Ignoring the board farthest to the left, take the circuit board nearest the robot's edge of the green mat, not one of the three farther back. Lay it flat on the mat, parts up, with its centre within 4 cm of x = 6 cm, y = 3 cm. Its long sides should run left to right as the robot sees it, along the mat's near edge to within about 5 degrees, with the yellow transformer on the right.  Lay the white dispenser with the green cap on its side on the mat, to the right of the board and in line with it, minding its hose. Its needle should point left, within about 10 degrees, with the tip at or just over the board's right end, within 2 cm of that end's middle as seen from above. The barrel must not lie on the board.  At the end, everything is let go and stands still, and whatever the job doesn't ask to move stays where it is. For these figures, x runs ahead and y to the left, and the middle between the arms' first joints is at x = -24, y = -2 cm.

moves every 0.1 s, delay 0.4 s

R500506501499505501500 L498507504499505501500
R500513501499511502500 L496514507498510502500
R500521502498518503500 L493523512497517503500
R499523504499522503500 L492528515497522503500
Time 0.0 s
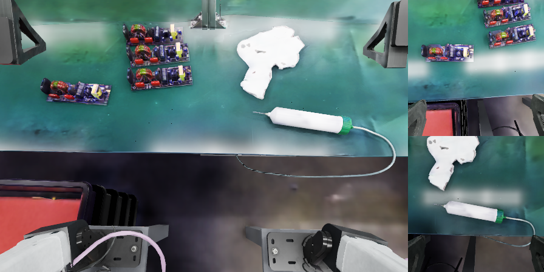C571 R567568304499589545600502498090 L431565306504588547600497497090

R501520506500525502500 L493530518498526503500
R503519507501528502500 L494529518498528503500
R504519507502529502500 L495528519499529504500
R503521507501529502500 L495528519499529504500
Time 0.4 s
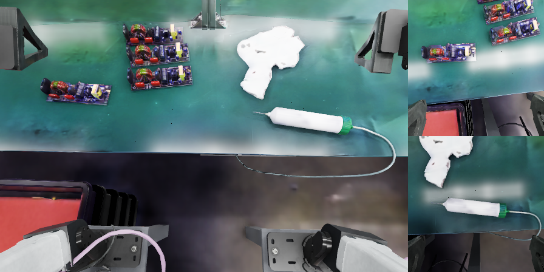C571 R567576303501592539599505487090 L428571308506590543599500487090

R503522507501529502500 L495528517499529503500
R504522508501530502500 L495528517499529503500
R504525508500530502500 L495529516498529503500
R504527508499530502500 L495530516498529503500
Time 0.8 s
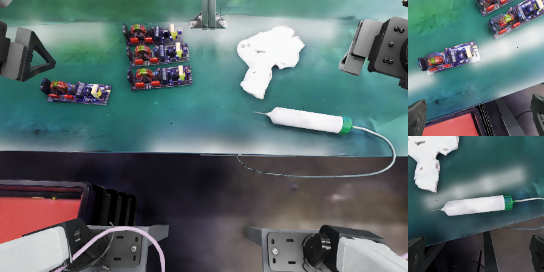C571 R566583304507593536594506466090 L425579313511592538594502467090

R503527507499529502500 L495529515498529502500
R503527506499529502500 L494527516499528502500
R503526506499529501500 L493524517499528502500
R502526505499529501500 L493522518500528502500
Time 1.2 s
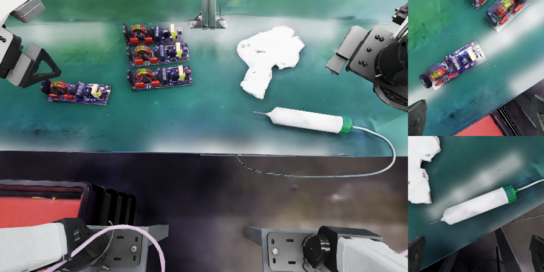C571 R566590304513594530581507442090 L422589319517594531582504444090

R502527505499529501500 L493522518499528502500
R502528504499529501500 L493524516499528502500
R503519503499522500500 L496515510499521501500
R503517502499520500500 L496514507498519502500
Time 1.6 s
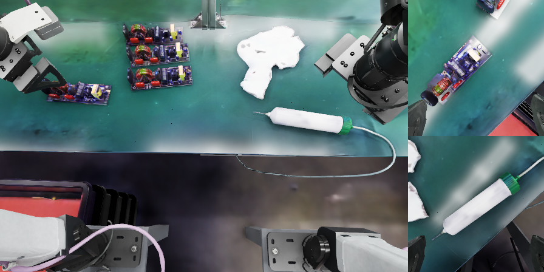C571 R566599305517596522563507423090 L420600323520596522565503424090

R503515502499518500500 L495512506498517502500
R502517501499518499500 L494514507497517502500
R502514499499513499500 L497512502496512501500
R502512498499511498500 L498511499496511500500
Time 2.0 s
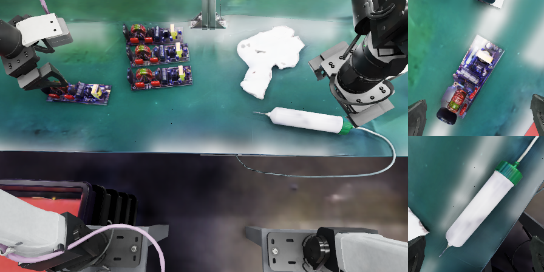C571 R566607306518597515543506410090 L417608329522596516545504411090

R502510499498510498500 L499508498496510500500
R502510499498509498500 L499508500496509500500
R502511499497509498500 L500509499496509500500
R502508499498508498500 L501508497495507499500
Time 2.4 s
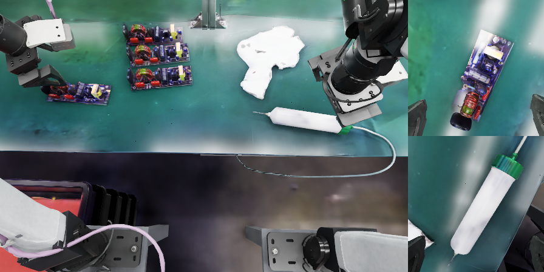C571 R566611306519598512529506405090 L415613332521597513532506406090

R502508498498507498500 L501507497495507499500
R502508499498507498500 L500507498496507499500
R502507498498506498500 L501506496495506499500
R502506498498504498500 L502505494495505499500
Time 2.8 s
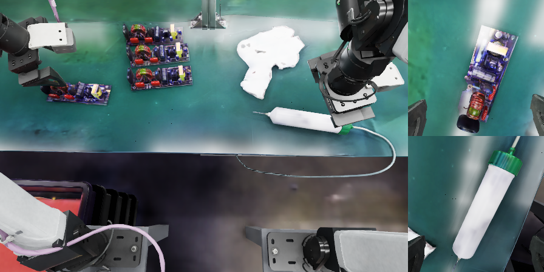C571 R565614306519598509520505402090 L414616334520597511524506403090

R502503497498503498500 L503502494495503498500
R502502497498502498500 L503501493495502498500
R502502497498501498500 L504501493495501498500
R502502497498501498500 L504502493495501498500
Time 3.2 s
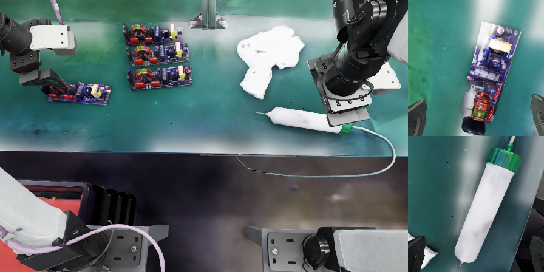C571 R565616307519598508515505401090 L413617335519598510519506402090

R502502497 L504502493496501498500
R502502497 L502501494497501498500
R501501498 L502500497
hold
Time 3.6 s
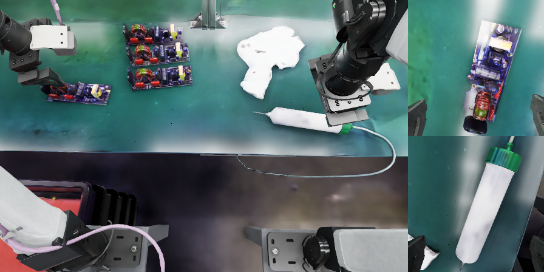C571 R565616307519598508514505401090 L413617335520598509518505402090

hold
hold
hold
hold
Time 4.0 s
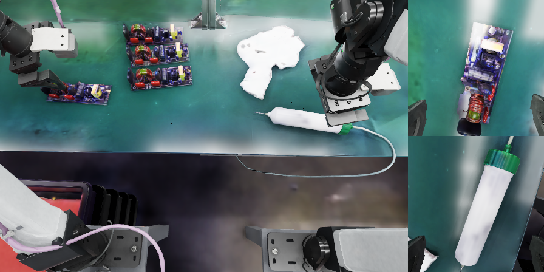C571 R566616307520598507513505401090 L414618333521598505517502402090

R500508498499504503495 L501506498500503503495
R500516497498509506495 L501513496499507506495
R500526497498515510493 L501524494498511510493
R498532499498519514493 L500531494498515514493
R498534502500522517493 L498533498499517517493
R496533505501523517493 L495532501500517518493
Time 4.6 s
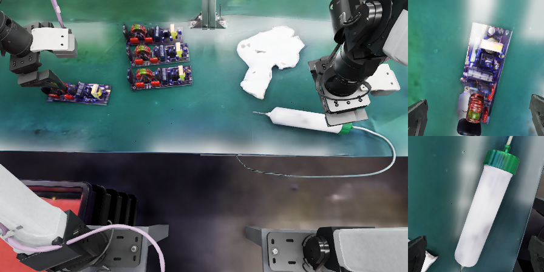C571 R566618306520598505511503401085 L414619333520598505516501401085

R495522506503517514493 L492522504501512514494
R494519508503511510493 L492522504501507510500
R494516508504507507493 L492522503501504507500
R496518506503506506495 L495523500500502505500
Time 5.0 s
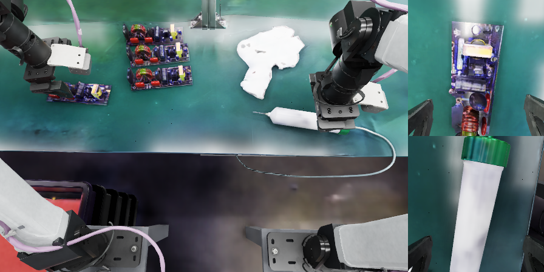C571 R566627304511599497494498400077 L416627330511599499502498400077

R497516504502505505500 L497521499499502504500
R498512505503504505500 L498517499500501503500
R499510506503503504500 L498513500500501503500
R499509505503502504500 L499513498
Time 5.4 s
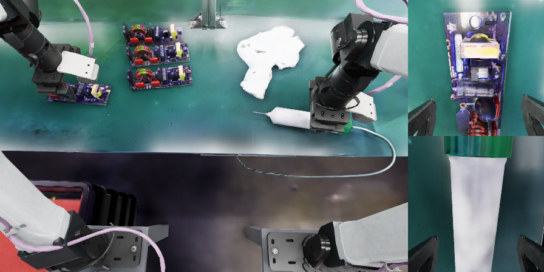C571 R565634304503600497483497401067 L415633331503600499495499400073

R499510504502501503500 L499513499
R499508503502501503500 L500512498
R499507503502501503495 L500511497500501502495
R500506503502501503495 L500510497500501502495
